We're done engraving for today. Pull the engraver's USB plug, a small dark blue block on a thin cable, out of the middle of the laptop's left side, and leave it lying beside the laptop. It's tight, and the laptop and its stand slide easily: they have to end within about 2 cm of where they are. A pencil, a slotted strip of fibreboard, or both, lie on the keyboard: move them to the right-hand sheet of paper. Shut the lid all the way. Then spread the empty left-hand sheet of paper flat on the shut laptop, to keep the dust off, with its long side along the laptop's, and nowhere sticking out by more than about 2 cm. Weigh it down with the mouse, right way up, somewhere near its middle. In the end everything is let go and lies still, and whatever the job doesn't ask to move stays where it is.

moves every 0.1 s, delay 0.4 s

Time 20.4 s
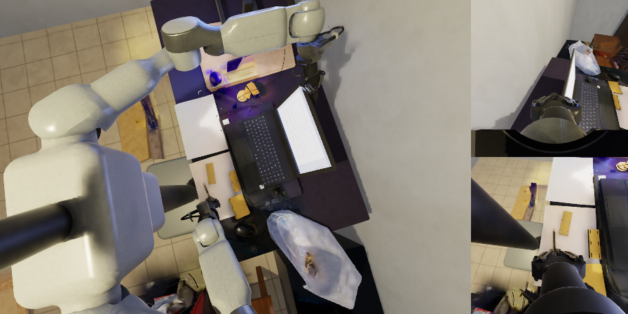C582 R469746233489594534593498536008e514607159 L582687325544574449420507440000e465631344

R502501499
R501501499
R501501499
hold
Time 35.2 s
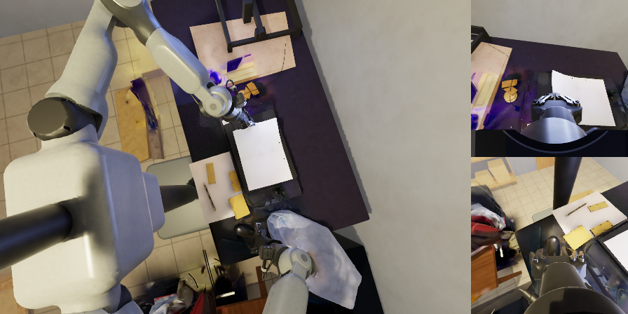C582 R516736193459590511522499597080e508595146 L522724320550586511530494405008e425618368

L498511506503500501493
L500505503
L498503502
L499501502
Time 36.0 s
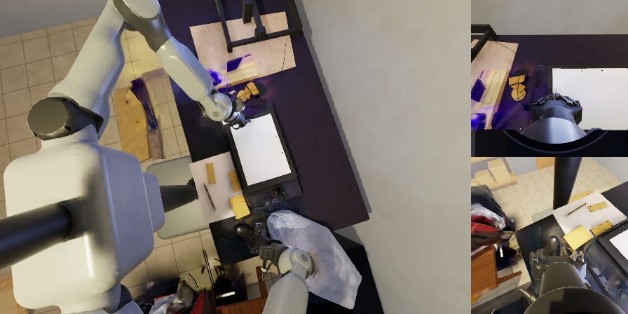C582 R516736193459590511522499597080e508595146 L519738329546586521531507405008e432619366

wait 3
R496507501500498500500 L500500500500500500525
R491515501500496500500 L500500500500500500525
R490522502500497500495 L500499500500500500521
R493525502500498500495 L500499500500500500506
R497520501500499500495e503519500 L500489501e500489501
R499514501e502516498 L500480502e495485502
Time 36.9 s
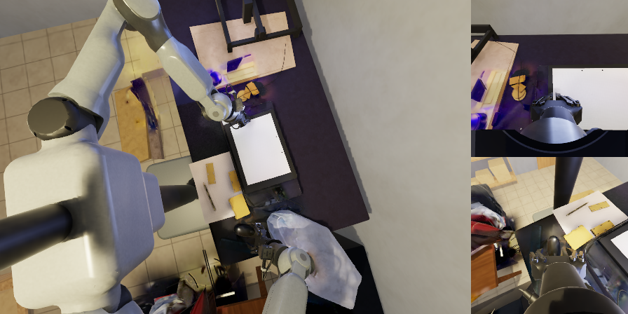C582 R516738193459591510521499598080e508597146 L519738329546586521531507405019e432619366

R501507502500500500460 L495468509500501499506
R501504500500500500460 L487464515500500500506
R502501500500500500460 L478464525500500500516
R501501500500500500460 L472467528499501499513
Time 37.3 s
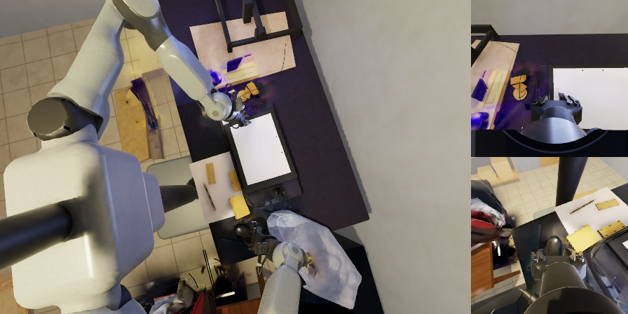C582 R513746194459591509518499598075e510602147 L518736330546586522531507405032e431617366

R501501500500500500460 L472474527499500499516
R501501500500500500460e499505495 L477477521499500500510
Re498505494 L485482514499500499510
L491487510499500499505
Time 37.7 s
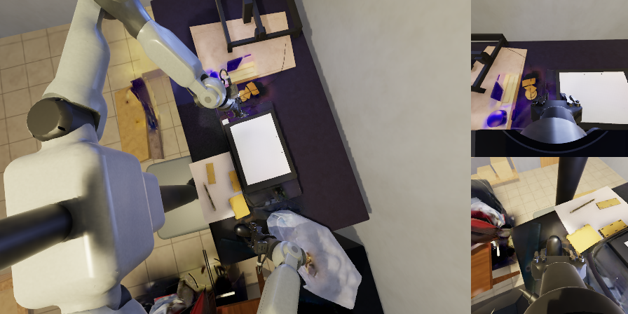C582 R513747194458591509518499598056e510604147 L512723338546586522530508405044e416613369

L497493503
L501495500
L502497498
L502497498
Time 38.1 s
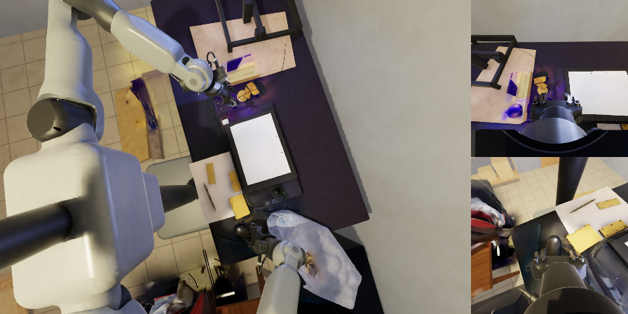C582 R513747194458590508517499598056e510605146 L502716348545586522531508405058e397613370

L502497499
L502497499
L501498499
hold
hold
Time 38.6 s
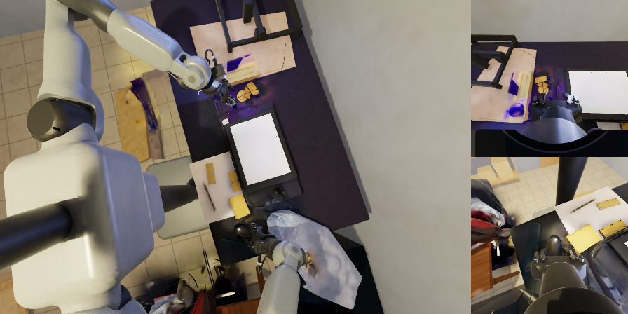C582 R513747194458590509517499598056e510605145 L502715348545587521531507405060e395614370

hold
R501489502
R502478504
R504461512501501499490
R505451518501503499490
R509458538501510499490
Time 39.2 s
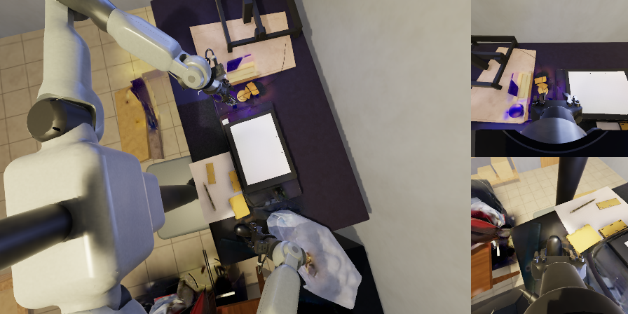C582 R513746194458590508518499598056e509604145 L502714348546586521530507405060e395614370

R513470553501515499490e502492508
R512484563501517499490e507503516
R512493567502520499490
R511498566501520499490
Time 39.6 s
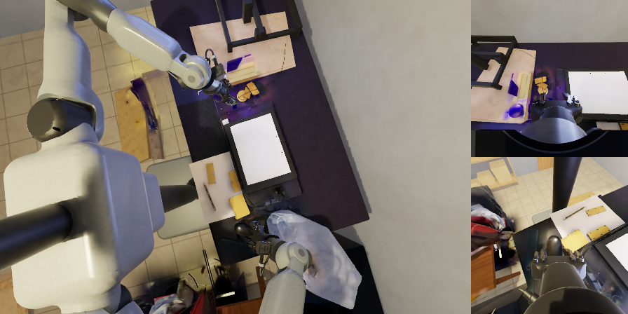C582 R514732200459590511523499597056e508597145 L502714348546586521530507405060e394614370

R511498566501520499490
R510497568502519499490
R510497568502519499490
R510498567501519499490
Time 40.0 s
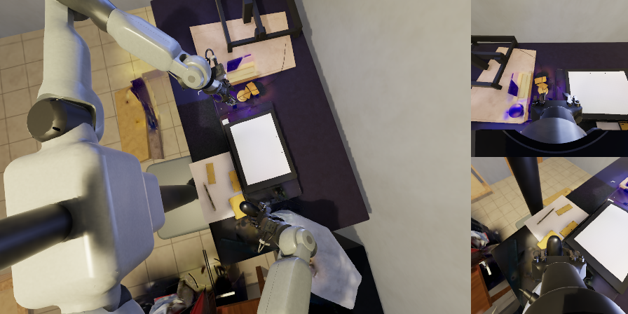C582 R519726223465591523549497587056e510596151 L502714348546586521530507405060e394614370

R510498568501519499490
R509497569502520500490e507517531
R509497569502520500490e506520532
R507504564502517500490
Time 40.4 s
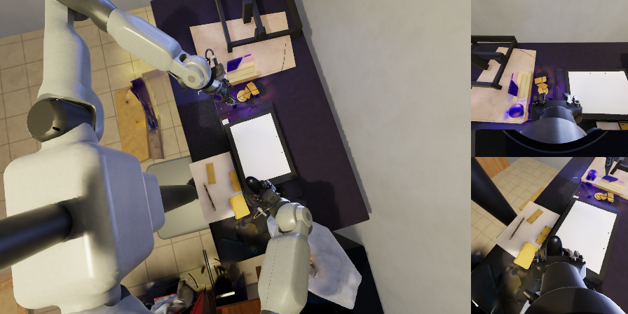C582 R524725249475591533573495568056e514599162 L502714348546586521530507405060e394614370

R506511560501514499490
R502521542501507500490
R499526529
R500523512
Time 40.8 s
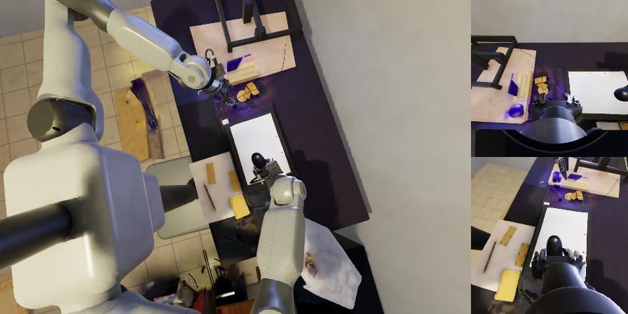C582 R529725275487591540590494543056e516605174 L502714348546586521530507405060e394614370

R499516505e500517504
R500507502500500500523e500513499
R500503502500501500523
R501500501500501500520
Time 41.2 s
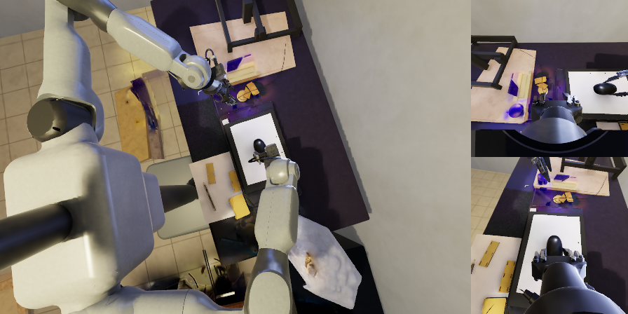C582 R531733289491590542594493535056e517613185 L502714348546586521530507405060e394614370

R500500500500500500507
hold
hold
hold
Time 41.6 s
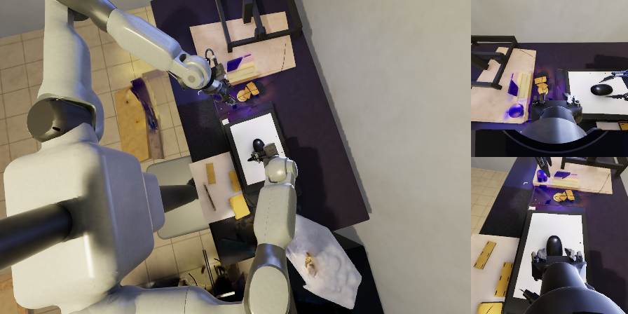C582 R531736290491590542594493535074e517617186 L502714348546586521530507405060e394614370

R501489499
R502478497
R505464488
R507456479
R511458464
R513463453
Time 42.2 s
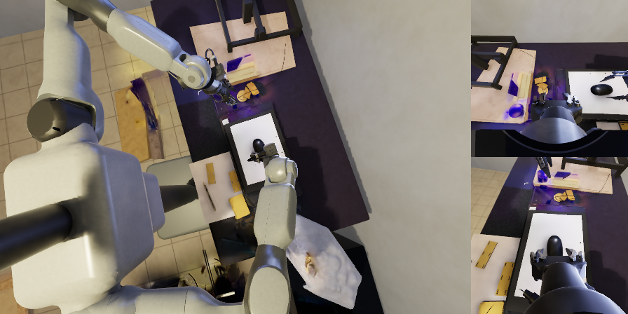C582 R530734289491590542593494535077e517616184 L502714348546586521530507405060e394614370

R512471451
R511475457
R508482469
R506488478
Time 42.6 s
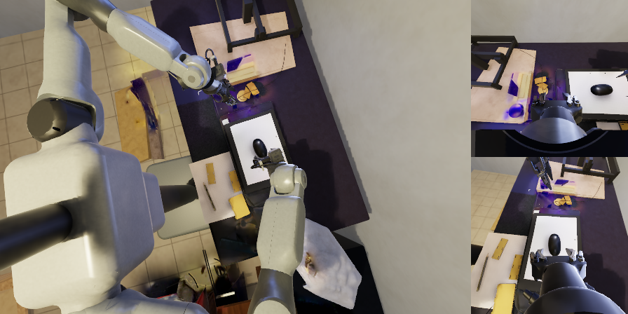C582 R532719280490590542593494535077e516606174 L502714348546586521530507405060e394614370

R502494489
R501498496
hold
hold
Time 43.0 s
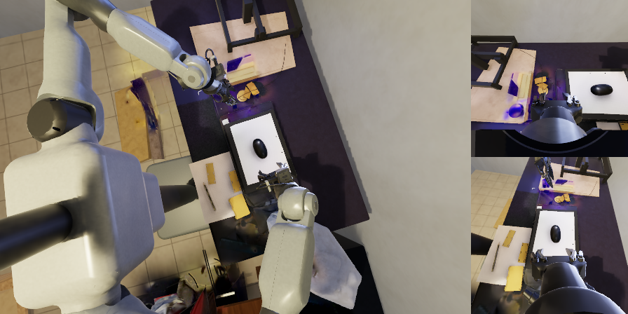C582 R536710265491590542594493535077e513599160 L502714348546586521530507405060e394614370

hold
hold
hold
hold
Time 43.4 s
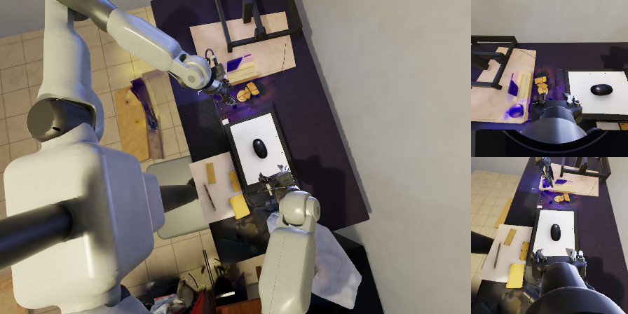C582 R536709263491590542594493534077e513598158 L502714348546586521530507405060e394614370

hold
hold
hold
hold
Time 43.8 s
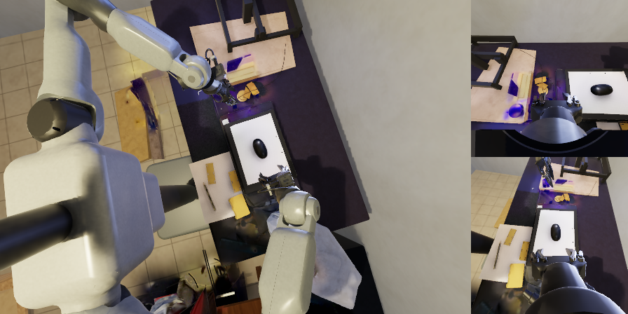C582 R536709263491590542594493535077e513598158 L502714348546586521530507405060e394614370

hold
hold
hold
hold
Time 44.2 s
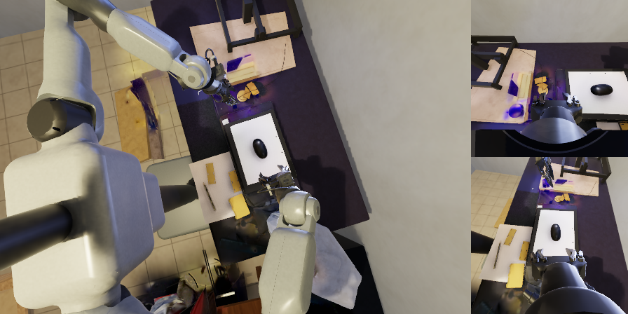C582 R536709263491590542594493535077e513598158 L502714348546586521530507405060e394614370

done
